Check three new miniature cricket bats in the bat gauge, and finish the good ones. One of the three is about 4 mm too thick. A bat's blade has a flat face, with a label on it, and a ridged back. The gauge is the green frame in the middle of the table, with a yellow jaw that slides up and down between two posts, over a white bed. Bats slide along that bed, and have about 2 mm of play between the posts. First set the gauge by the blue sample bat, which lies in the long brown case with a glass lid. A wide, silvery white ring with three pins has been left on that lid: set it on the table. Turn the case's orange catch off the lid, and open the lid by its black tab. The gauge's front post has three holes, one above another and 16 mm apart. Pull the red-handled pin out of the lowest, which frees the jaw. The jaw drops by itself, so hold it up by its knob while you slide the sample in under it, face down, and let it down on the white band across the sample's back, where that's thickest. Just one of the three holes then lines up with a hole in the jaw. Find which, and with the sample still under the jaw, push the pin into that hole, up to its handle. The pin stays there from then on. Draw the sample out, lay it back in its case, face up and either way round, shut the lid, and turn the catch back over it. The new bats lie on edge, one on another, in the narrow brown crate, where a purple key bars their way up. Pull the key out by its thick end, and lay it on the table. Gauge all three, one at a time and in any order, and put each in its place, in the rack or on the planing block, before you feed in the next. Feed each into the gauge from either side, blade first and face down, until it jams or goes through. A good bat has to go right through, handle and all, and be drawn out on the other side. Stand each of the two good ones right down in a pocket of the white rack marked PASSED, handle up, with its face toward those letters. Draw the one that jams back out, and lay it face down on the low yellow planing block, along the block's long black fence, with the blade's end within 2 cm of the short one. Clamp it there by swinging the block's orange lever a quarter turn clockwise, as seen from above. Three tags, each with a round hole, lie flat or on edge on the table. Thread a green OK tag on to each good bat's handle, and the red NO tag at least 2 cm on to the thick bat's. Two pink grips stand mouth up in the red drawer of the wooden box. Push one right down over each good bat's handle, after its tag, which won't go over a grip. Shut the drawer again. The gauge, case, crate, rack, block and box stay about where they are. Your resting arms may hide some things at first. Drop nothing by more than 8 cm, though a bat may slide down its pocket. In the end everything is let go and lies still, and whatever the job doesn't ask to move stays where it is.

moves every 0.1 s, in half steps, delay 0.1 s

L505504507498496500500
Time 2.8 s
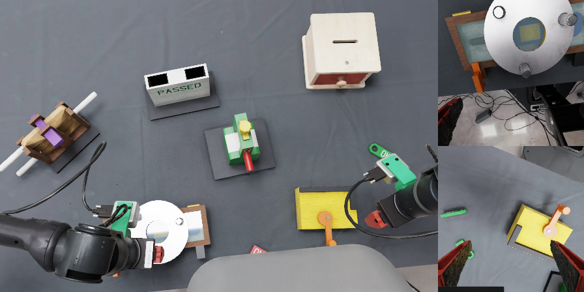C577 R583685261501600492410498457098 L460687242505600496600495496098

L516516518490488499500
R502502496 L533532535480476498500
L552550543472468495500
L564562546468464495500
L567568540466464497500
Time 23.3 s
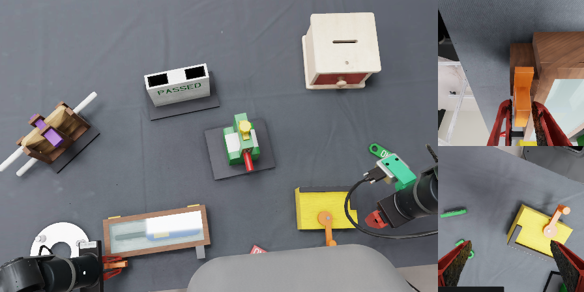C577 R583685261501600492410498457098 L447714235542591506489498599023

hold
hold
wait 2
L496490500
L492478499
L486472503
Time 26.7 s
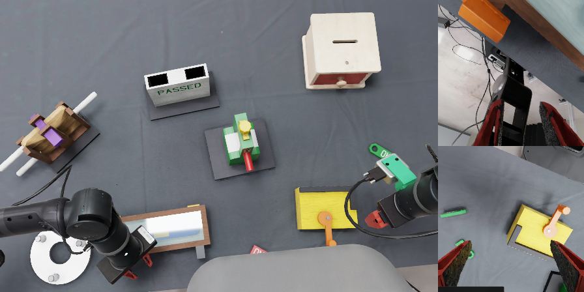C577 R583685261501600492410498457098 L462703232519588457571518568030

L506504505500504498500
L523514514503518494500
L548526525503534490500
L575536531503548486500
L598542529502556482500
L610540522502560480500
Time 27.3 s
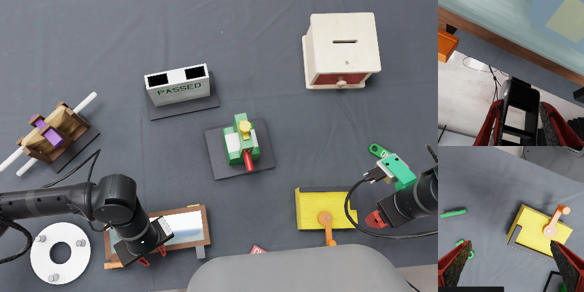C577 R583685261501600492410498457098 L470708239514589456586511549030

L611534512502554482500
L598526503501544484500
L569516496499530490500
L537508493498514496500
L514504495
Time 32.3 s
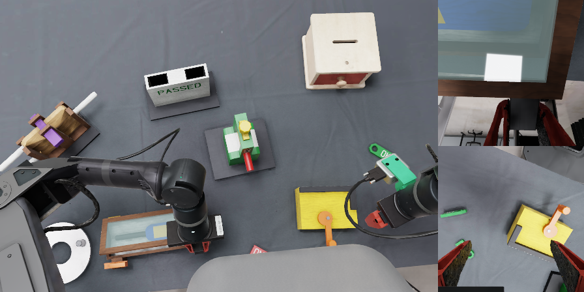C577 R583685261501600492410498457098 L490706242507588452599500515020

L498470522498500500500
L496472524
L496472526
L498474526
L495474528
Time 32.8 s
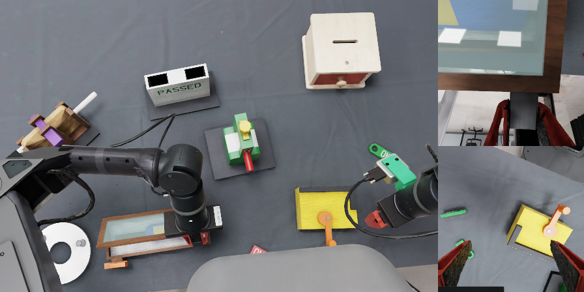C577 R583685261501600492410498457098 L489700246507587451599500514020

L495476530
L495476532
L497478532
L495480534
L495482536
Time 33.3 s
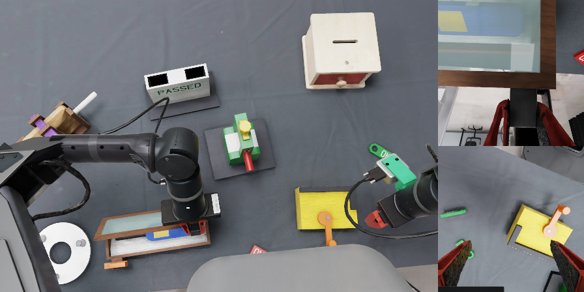C577 R583685261501600492410498457098 L489696251508586450599500515020

L495484538
L493484537
L492486539502502500500
L494488540
L494490540
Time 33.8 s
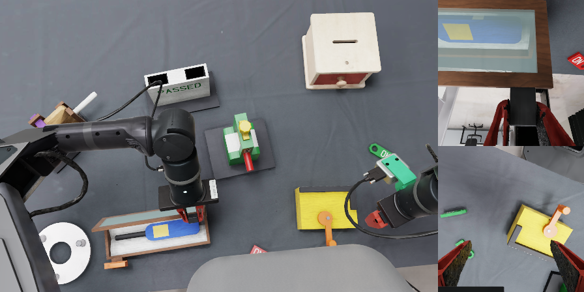C577 R583685261501600492410498457098 L488694258508585449599499515020

L494492542
L492494543
L494496544
L494500542
L494500542
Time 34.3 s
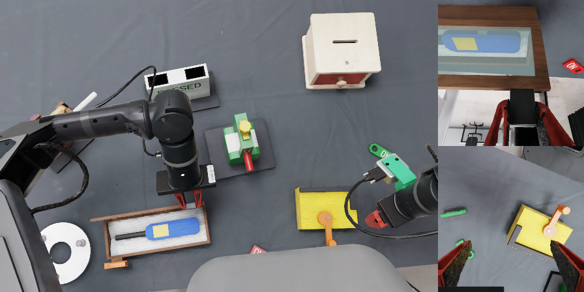C577 R583685261501600492410498457098 L487693264508585448599499515020

L495502536
L495504530
L496504526
L496504526504500500500
L496506524
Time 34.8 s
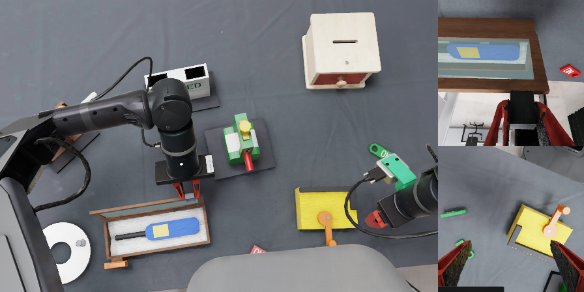C577 R583685261501600492410498457098 L486693269508585448599500515020

L496506520
L497504516
L499504514
L499504512
L499504512
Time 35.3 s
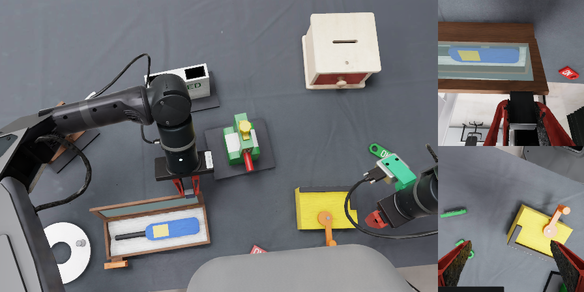C577 R583685261501600492410498457098 L486693270508585448599500515020

L497504512506500501521
L499504510506500501521
L500496500498500500513
L500496498
hold
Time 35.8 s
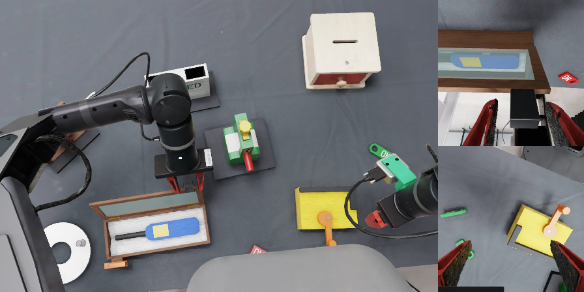C577 R583685261501600492410498457098 L485694272508586450599499515040

hold
hold
L500488504
L499478510
L498474518
L498472520
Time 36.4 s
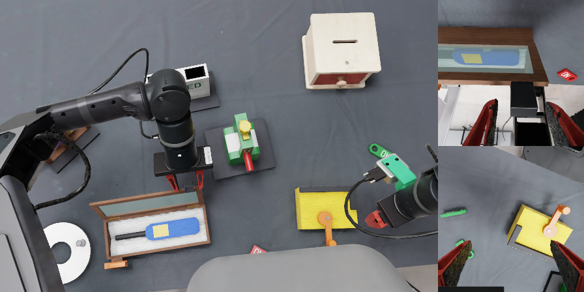C577 R583685261501600492410498457098 L485691273508586449599500515040

L498472518
L499480514
L499480508
L498476502
L498482502
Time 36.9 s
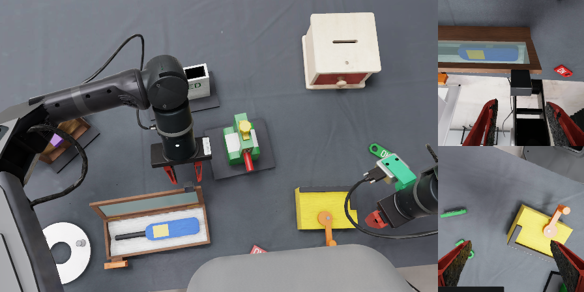C577 R583685261501600492410498457098 L485686276508586449599499515040

L498492502
hold
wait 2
L498500502506498501500
L497502508520496498500
L500498518539496492500
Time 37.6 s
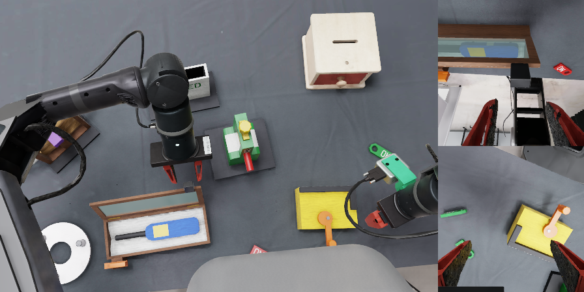C577 R583685261501600492410498457098 L485684276508587452599499515040

L498488524552494485500
L500474522558496479500
L505462513557498473500
L510454501551502473500
L511456495538502475500
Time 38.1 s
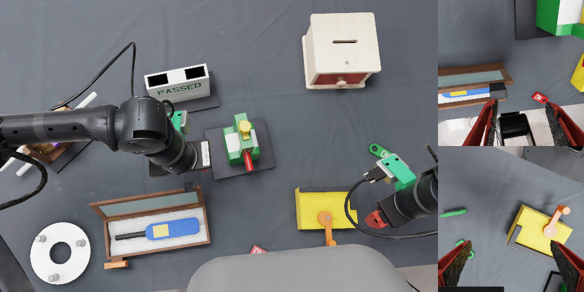C577 R583685261501600492410498457098 L489679280525597494596476511040

L507468495524502482500
L500484498511500493500
L498496502
L500498502
hold
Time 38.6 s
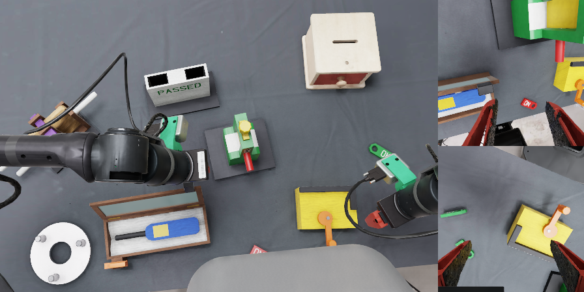C577 R583685261501600492410498457098 L490674279534594508594466505040

hold
L511508507501498492500
L541530518500494478500
L570556525498488462500
L586578522494486451500
L585584510492488451500
L570578498492488459500
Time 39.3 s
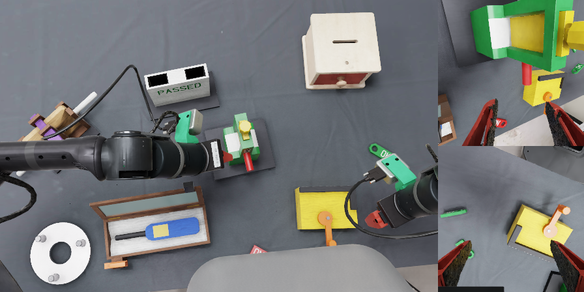C577 R583685261501600492410498457098 L504682286558580514580441510040

L547556488492492473500
L523532488495498487500
L509514493
L502506498
hold
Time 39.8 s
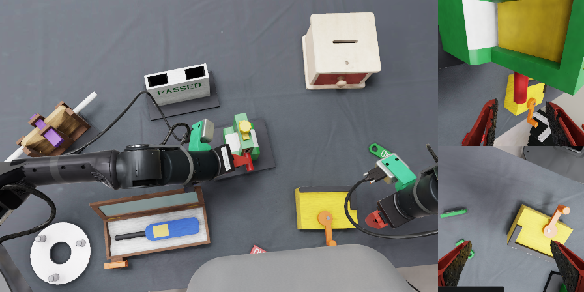C577 R583685261501600492410498457098 L511691285569571515569429515040

hold
hold
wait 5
L506504501500500500494
L512508501500502500494
L518514502
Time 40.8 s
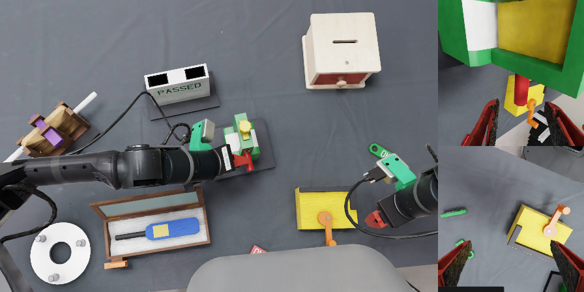C577 R583685261501600492410498457098 L512691285569570515569429515036

L522520502
L524520502
L518516500
L512512499
L508508499
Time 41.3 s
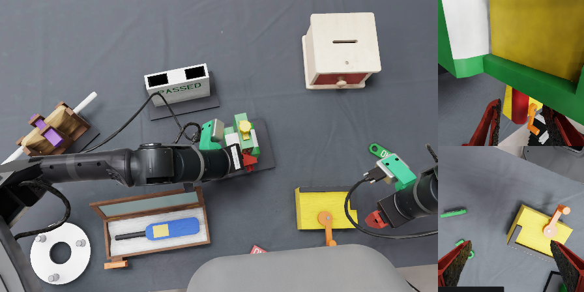C577 R583685261501600492410498457098 L516695286570570515569429514035

L506506499
L504504498
hold
L498502500498498502492
L498502502498498502492
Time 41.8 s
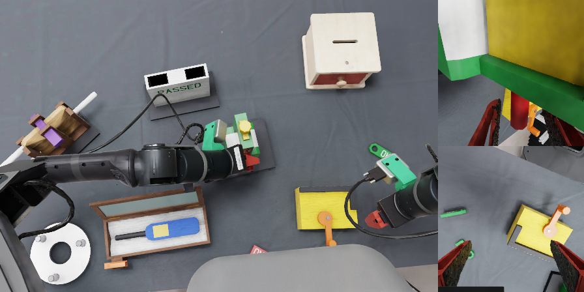C577 R583685261501600492410498457098 L517696286570570514569429514033

L498500502500500502484
L500500500500500500484
L500498500500500500486
L500498500500500500490
L500498500500500500491
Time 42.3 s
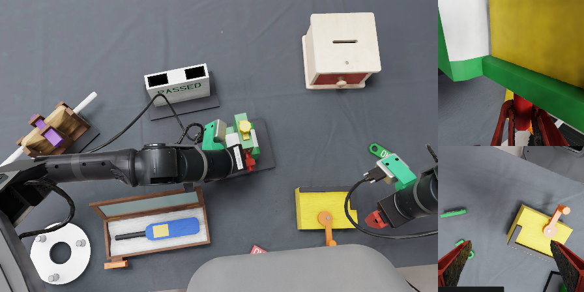C577 R583685261501600492410498457098 L517696286569571514569429514013

L500500500500500500495
L500500500500500500495
L503500486500500500495
L504500476
L505500470
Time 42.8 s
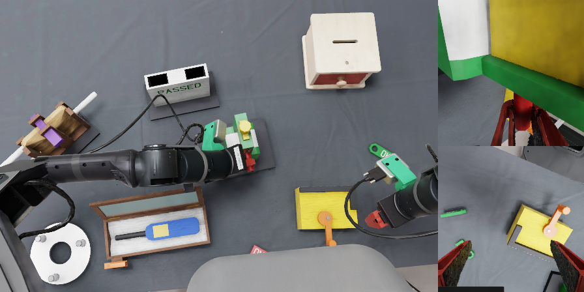C577 R583685261501600492410498457098 L517696286569571515569429515013

L505500466
L505500472
L504500480
L503500484
L504500482
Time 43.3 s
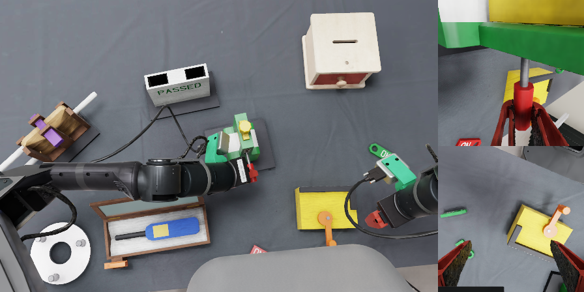C577 R583685261501600492410498457098 L518696280569571515569430515013

L504500478
L504500478
L504500482
L503500484
L501502486
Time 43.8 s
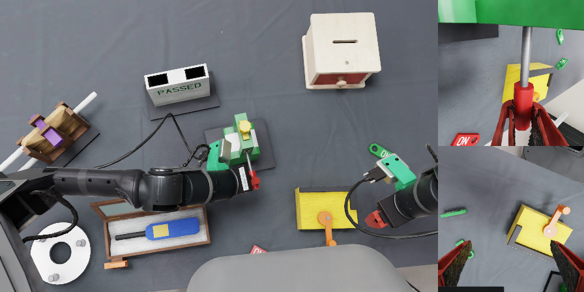C577 R583685261501600492410498457098 L519696276569571515569429514013

L501502486
L501502486
L501500488
L501502490
L501502492
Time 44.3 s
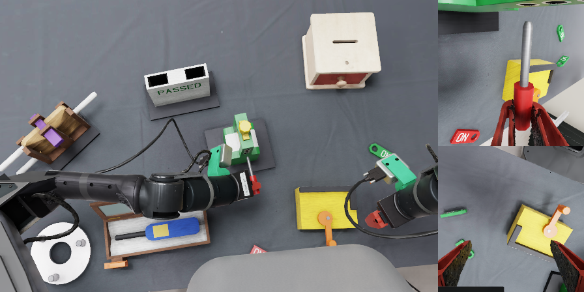C577 R583685261501600492410498457098 L520696274569571515569429514013

L501490492
L503478490
L503482494
L500488500
L500496500
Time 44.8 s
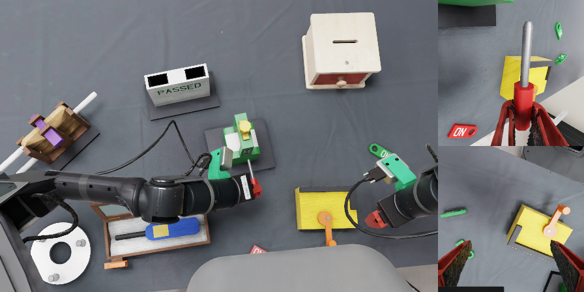C577 R583685261501600492410498457098 L520694272569571515569429515013

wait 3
L480476496500502502490
L439428486499502506490
L403388481503500510490
L408400492507496511490
L447444505508496505490
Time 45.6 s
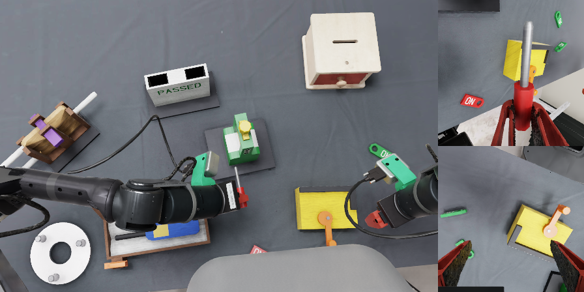C577 R583685261501600492410498457098 L510681267566574511573433515013

L481482510
L496498504
hold
hold
L497510512500498504490
L482540545499492516490
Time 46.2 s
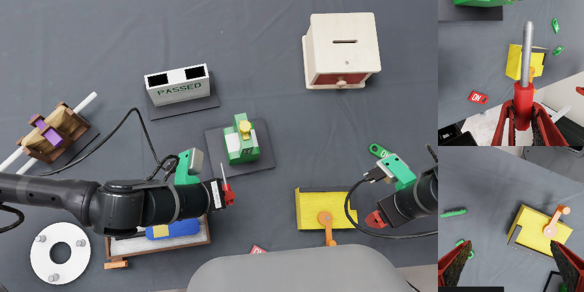C577 R583685261501600492410498457098 L506676267565575513573433514013

L462580581497486532490
L443614599494482544490
L429636594487484551490
L417646573479484554490
L413640546473488554490
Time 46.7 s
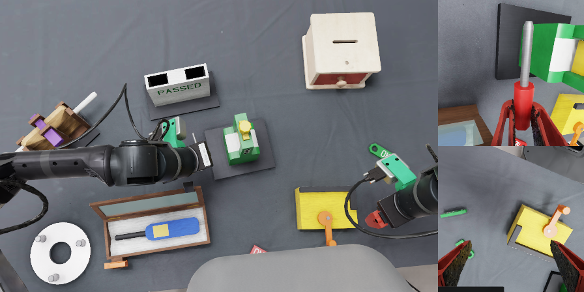C577 R583685261501600492410498457098 L490699289533593517589463527013

L424620519471492548490
L440592502474494538490
L469556493482498522490
L491526493491500509490
L501510494
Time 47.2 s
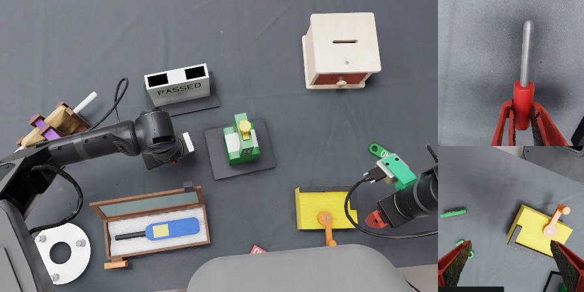C577 R583685261501600492410498457098 L473721294501600500593499536013

L500504496
L500504498
L500504498
L500504498
hold
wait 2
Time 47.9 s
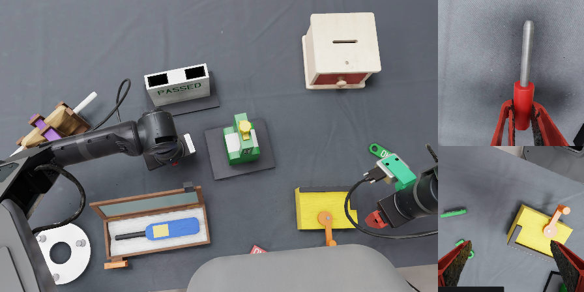C577 R583685261501600492410498457098 L474722293500600499593500536014

hold
L500512500
L500524500
L502530500
L502522498
L504512498
L504508500
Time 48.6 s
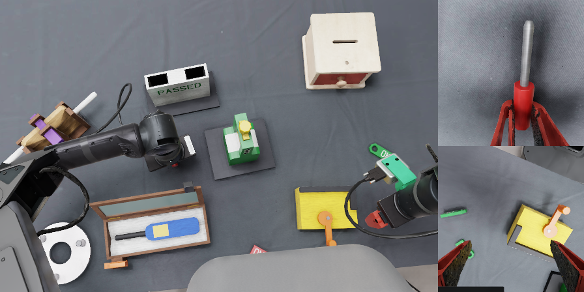C577 R583685261501600492410498457098 L473726293500600499593501536014

L502508502
L502506502
hold
hold
hold
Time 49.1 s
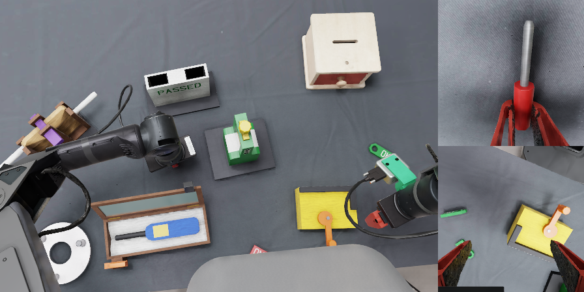C577 R583685261501600492410498457098 L473728293500600499593501536014

L502500502502500498522
L502500500502500498522
L500500498500500500516
hold
hold
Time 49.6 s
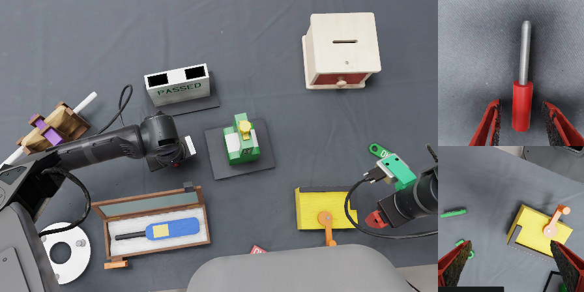C577 R583685261501600492410498457098 L473728294500600500593500536034

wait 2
L498488500
L500476500
L498466502
L497462508
L493462509
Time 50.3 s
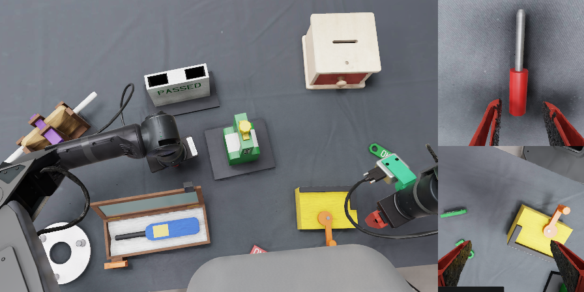C577 R583685261501600492410498457098 L475724292501600499594500535034

L493470507
L493470507
L495468506
L495476506
L495486506
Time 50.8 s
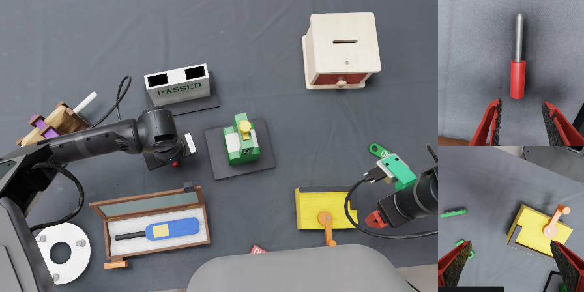C577 R583685261501600492410498457098 L474718293501600499594500535034

L496492504
L498494502
L498494504
L498496502
hold
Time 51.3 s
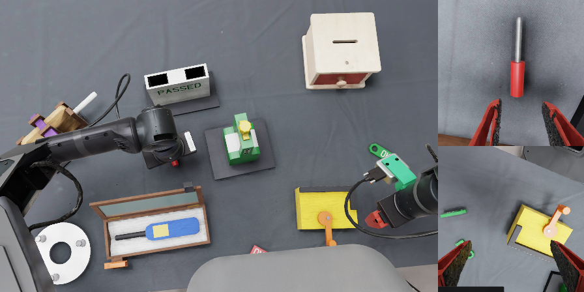C577 R583685261501600492410498457098 L474717293501600499594500535034

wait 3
L500496498502502500500
L501482494502514498500
L499464488505530494500
L498446480509544493500
L495434471513552493500
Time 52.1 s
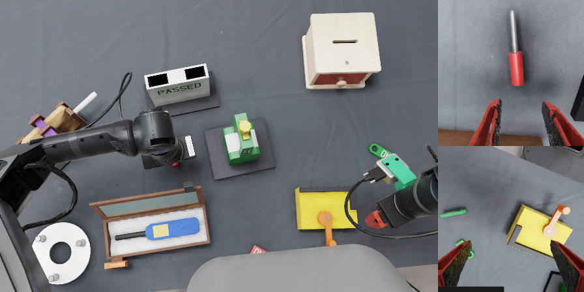C577 R583685261501600492410498457098 L474712291502600501598497520034

L494426461515562493500
L490422451515568493500
L485422442515570493500
L482424436516570495500
L480430434518568498500
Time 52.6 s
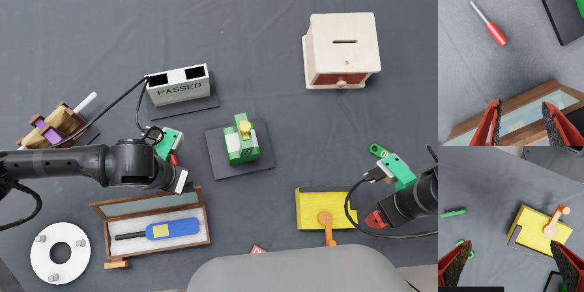C577 R583685261501600492410498457098 L474695277511599508592493461034

L482440432518566500500
L482450436516558501500
L483462444512548501500
L488472457510536501500
L492484475506520501500
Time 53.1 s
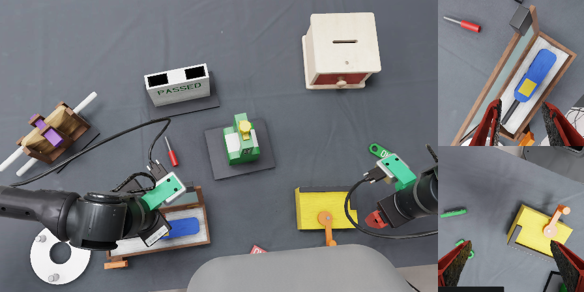C577 R583685261501600492410498457098 L470683261515598512559501420034

L497492490502508500500
hold
hold
hold
hold
hold
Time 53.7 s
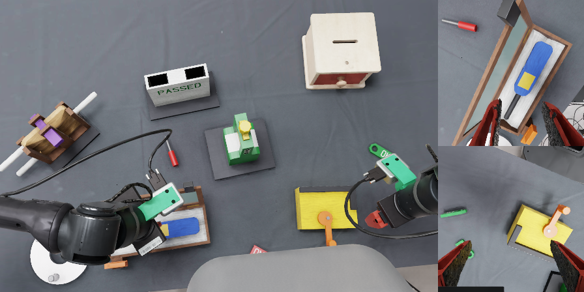C577 R583685261501600492410498457098 L469681259516598513555502416034

L504508500500504498500
L506530503500512500500
L508562501498522502500
L509594491494530501500
L510614479490534501500
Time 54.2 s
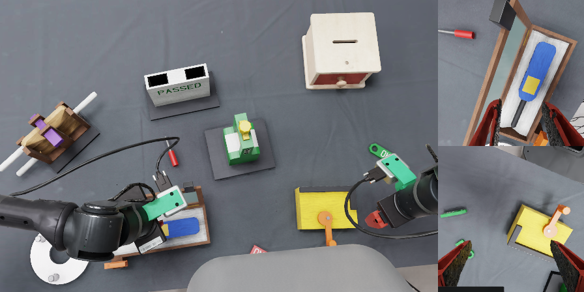C577 R583685261501600492410498457098 L470688260517598513543505410034

L509622465488534503500
L508616455487532505500
L508598453490526503500
L507566463492516501500
L504532478494504501500
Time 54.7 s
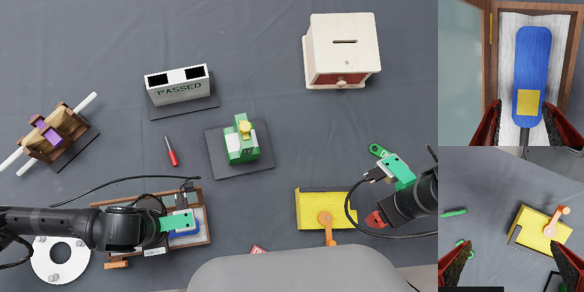C577 R583685261501600492410498457098 L471711254517599504516501401034

L503512492
L502506500
L502506500
L502504500
L502502498
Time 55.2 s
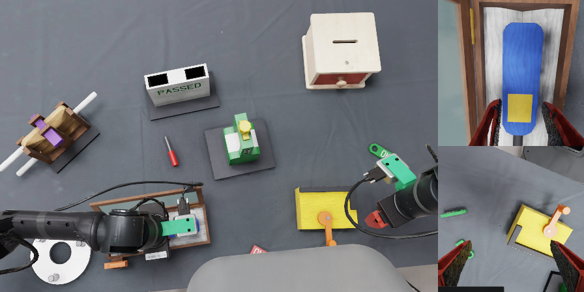C577 R583685261501600492410498457098 L471714253516599502515500401034

hold
hold
hold
hold
L498512500500500498515
L496522500500500498515
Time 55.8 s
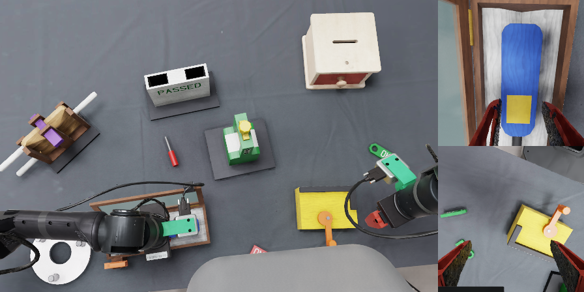C577 R583685261501600492410498457098 L471714253516599502515500401037

L498530498498500498509
L502530496
L504528496
L504518496
L504512496
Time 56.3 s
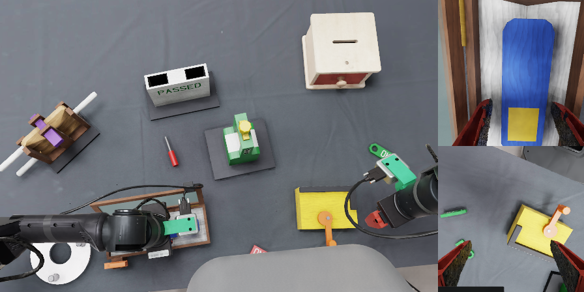C577 R583685261501600492410498457098 L471720253517599502516499401049

L504510498
L504510498
L504508500
L504506500
L504504500
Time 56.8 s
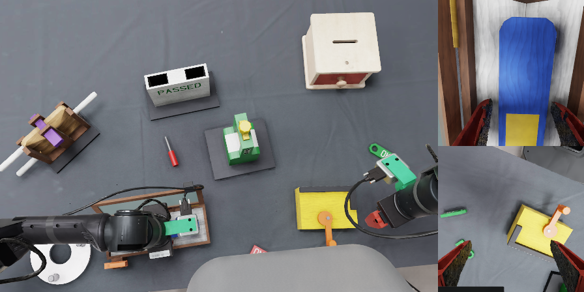C577 R583685261501600492410498457098 L471722253517599502516499401049

L504504500500500500460
L504504500500500500460
L504504496498502500463
L502504496498500500463
L502504496498500500463
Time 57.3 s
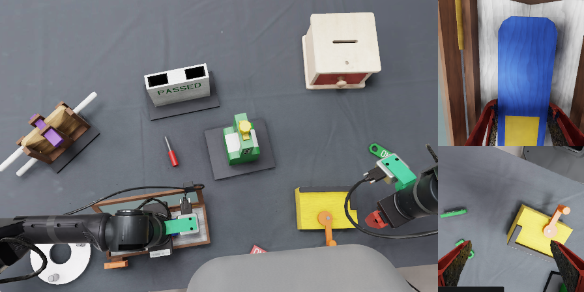C577 R583685261501600492410498457098 L472722253516599503515500401038

L502492496
L502480496
L500470498
L500462504
L497460508
